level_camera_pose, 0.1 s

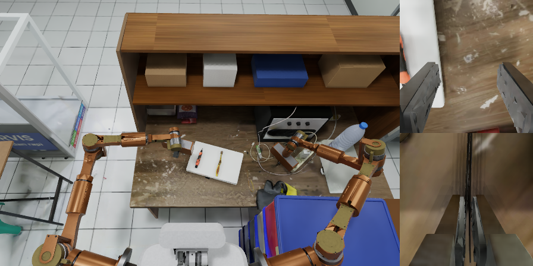R 500 1321 532, 12 99 9, 59 0 -81, 3. L -87 1189 538, 3 100 9, -96 0 28, 34. Camera 1338, 2 88 48, 100 -2 0
R625830383512599509559500419003 L478797384503600509404500528034

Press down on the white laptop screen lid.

R625830383512599509559500419000 L478798384503600509404500529032
